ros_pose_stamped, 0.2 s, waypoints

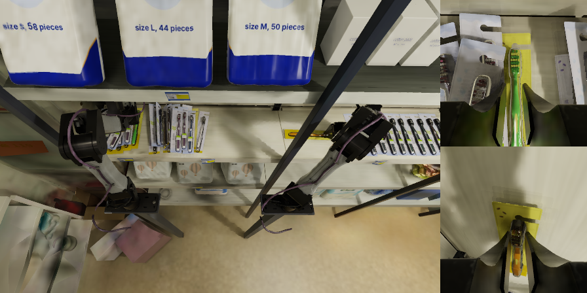R 323 -543 26, 29 0 -96, -96 3 -29, 17. L 407 371 33, 78 2 -63, 2 -100 -1, 20. Camera -197 -26 898, 46 -1 -89, 1 -100 2
right_pose: {position: {x: 0.3235, y: -0.5429, z: 0.0264}, orientation: {x: -0.690, y: 0.709, z: -0.105, w: 0.105}}
right_gripper: {position: 0.0167}
left_pose: {position: {x: 0.4067, y: 0.3712, z: 0.0330}, orientation: {x: -0.902, y: -0.007, z: -0.432, w: 0.010}}
left_gripper: {position: 0.0198}

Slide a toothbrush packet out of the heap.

right_pose: {position: {x: 0.3394, y: -0.5598, z: 0.0315}, orientation: {x: -0.694, y: 0.694, z: -0.133, w: 0.138}}
right_gripper: {position: 0.0000}
left_pose: {position: {x: 0.4012, y: 0.3691, z: 0.0245}, orientation: {x: -0.908, y: -0.009, z: -0.418, w: 0.003}}
left_gripper: {position: 0.0191}
